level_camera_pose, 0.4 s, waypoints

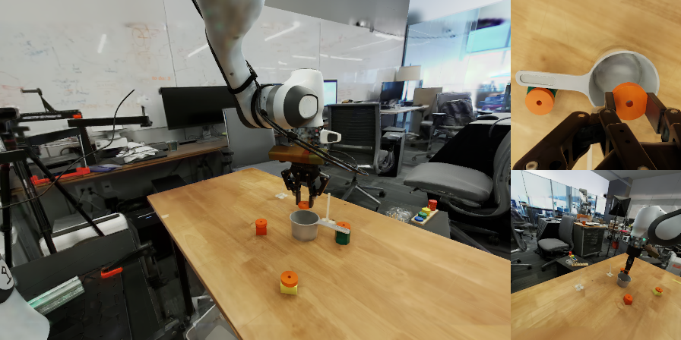R 125 292 577, 0 100 -1, -84 0 54, 36. Camera 403, -2 31 95, 100 6 0
R531573394500600499416500554036

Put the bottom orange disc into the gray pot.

R531580394500600499416500554000
